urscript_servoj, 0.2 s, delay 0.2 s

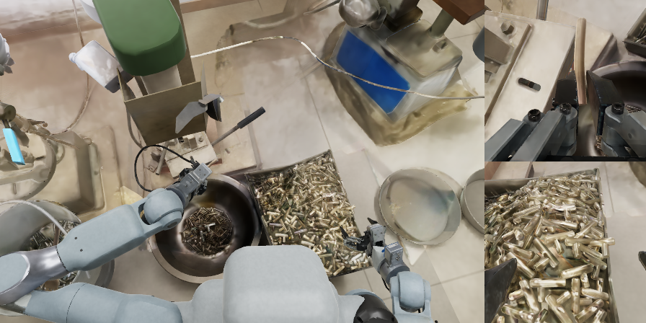R joints -121 69 70 134 28 -28 -29, 303 -335 380, 79 21 -58, 25 -97 -1, 101. L joints -33 -15 76 -134 -83 43 -25, 465 158 483, 66 -27 -70, -64 -69 -33, 10. Camera 0 46 1542, 42 -1 -91, -3 -100 0
servoj([-2.1178, 1.2125, 1.2171, 2.3457, 0.4851, -0.4863, -0.5071]) # right
rq_move(0) # right
servoj([-0.5820, -0.2596, 1.3288, -2.3379, -1.4519, 0.7425, -0.4445]) # left
rq_move(230) # left

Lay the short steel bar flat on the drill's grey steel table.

servoj([-0.6812, -0.2916, 1.4079, -2.2526, -1.4455, 0.7428, -0.4229]) # left
rq_move(255) # left
